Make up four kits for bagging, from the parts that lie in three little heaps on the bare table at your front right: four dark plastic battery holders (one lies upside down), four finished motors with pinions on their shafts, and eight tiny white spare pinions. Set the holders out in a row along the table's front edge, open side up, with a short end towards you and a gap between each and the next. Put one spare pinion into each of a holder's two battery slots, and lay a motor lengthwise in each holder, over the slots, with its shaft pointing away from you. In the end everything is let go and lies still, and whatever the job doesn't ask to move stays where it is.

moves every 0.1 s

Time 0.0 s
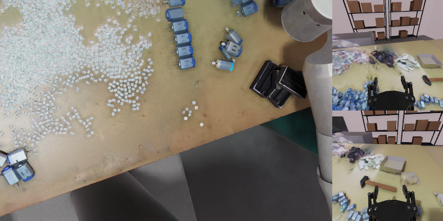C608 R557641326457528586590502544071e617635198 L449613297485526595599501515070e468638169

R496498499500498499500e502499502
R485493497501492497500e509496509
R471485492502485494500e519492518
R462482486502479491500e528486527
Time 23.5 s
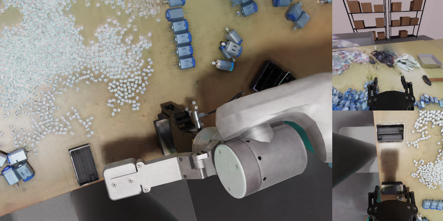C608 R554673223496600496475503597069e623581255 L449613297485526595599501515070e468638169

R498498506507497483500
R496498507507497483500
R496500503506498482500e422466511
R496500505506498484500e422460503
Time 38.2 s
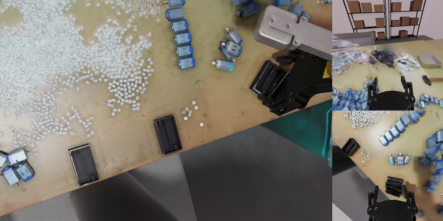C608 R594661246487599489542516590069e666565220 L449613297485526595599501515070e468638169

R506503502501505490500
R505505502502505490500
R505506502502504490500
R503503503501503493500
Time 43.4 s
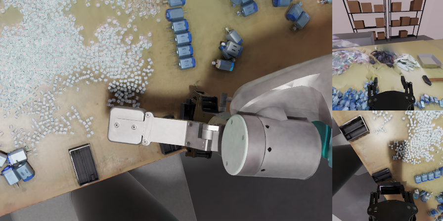C608 R558665230505600499510500600058e616560259 L449613297485526595599501515070e468638169

R476500492500488500490
R471501491500485499490
R466501487500484500490e450495506
R468502487500485500490e452492503
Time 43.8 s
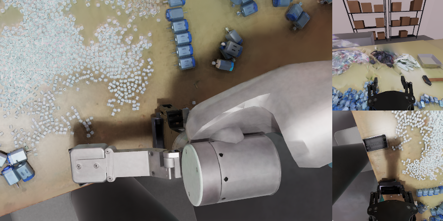C608 R547665225505600499490501600058e602560261 L449613297485526595599501515070e468638169

R471501491501489500490
R472501492501494500490
R476506492500495500490e466500497
R481512493500495500490e471503497
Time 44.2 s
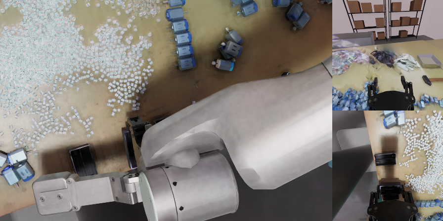C608 R537666221505600501480500598057e588559260 L449613297485526595599501515070e468638169

R486513496501495499490
R489511495500496499490
R492509495
R494507497500498500490
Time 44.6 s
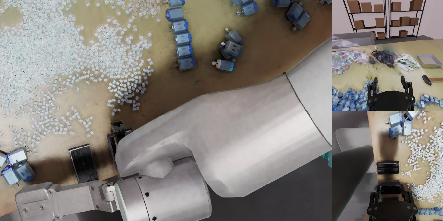C608 R533670220505600501476500597057e582561259 L449613297485526595599501515070e468638169

R494506498
R495506497499499500490
R495507498499498499490
R495506498
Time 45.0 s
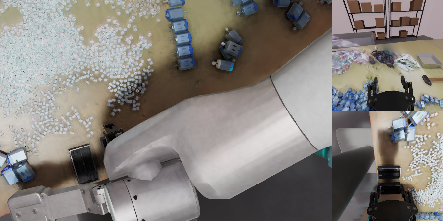C608 R531672219505600501473500596057e579563259 L449613297485526595599501515070e468638169

R496505498
R499503499
hold
hold
hold
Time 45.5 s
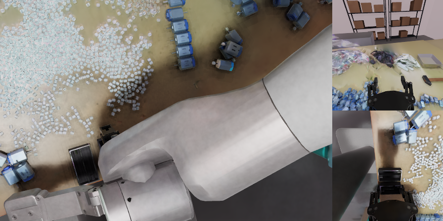C608 R530673218505600501473500596057e578564258 L449613297485526595599501515070e468638169

R501501501500500500514
R500501500500500500513
R505489501500500500510
R511478503
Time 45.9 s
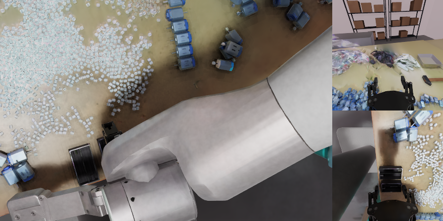C608 R532671218506600500473501596069e580563259 L449613297485526595599501515070e468638169

R521480509501503500500
R530489512501506500500
R534494511500507500500
R535495511499510499500e531481501
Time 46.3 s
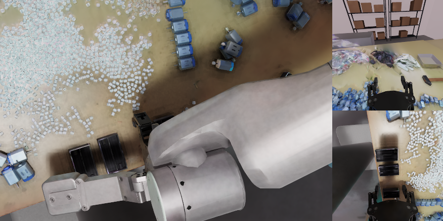C608 R543666222506600500481502598069e591557260 L449613297485526595599501515070e468638169

R535496512499513499500e531480499
R531496512500511499500
R532497511500512499500
R534497511500514498500
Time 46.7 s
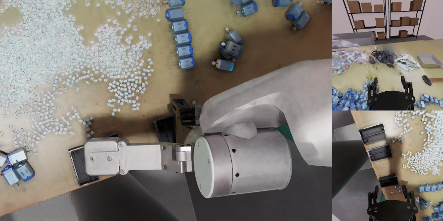C608 R555666226508600498498503600069e604552260 L449613297485526595599501515070e468638169

R529497509499512498500
R528497509499513499500
R532497510500515499500e545503490
R525498508500512499500e538506491
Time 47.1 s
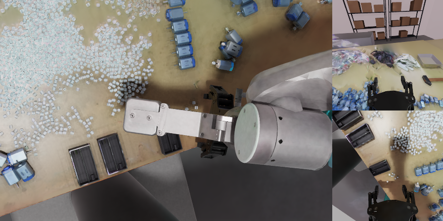C608 R567665231509599496517503599069e618550257 L449613297485526595599501515070e468638169

R525498505499513499500
R531498507499516498500
R522498506500511498500
R520497507500512498500e530508486
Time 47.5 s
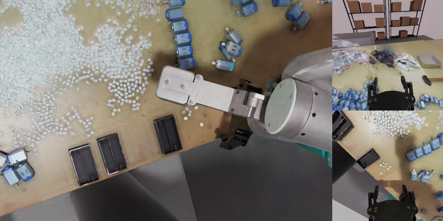C608 R577664234512599493534503594069e630551253 L449613297485526595599501515070e468638169

R526497508499515498500e538510480
R530498508499518498500
R530498509500518497500
R527498510501513498500
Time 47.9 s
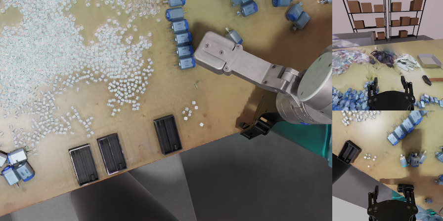C608 R588663237514598489553502585069e643553246 L449613297485526595599501515070e468638169

R526498511501509499500e532512474
R524500509500507499500e530516474
R521503506500506500500
R518503505500505499500
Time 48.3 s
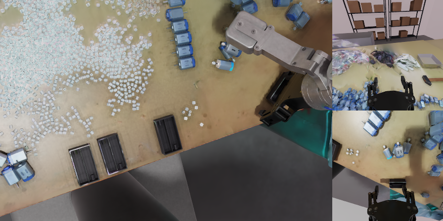C608 R597664240514598489560501580069e653557237 L449613297485526595599501515070e468638169

R514502504500504499500
R511501504500503500500
R509501503500503500500e510508488
R508501503e509508489
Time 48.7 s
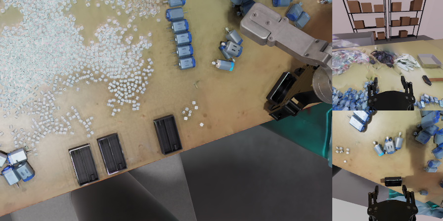C608 R602664242515598488563500577069e657559233 L449613297485526595599501515070e468638169

R507502501500502500500
R507501501
R507500502500502500500
R505500502
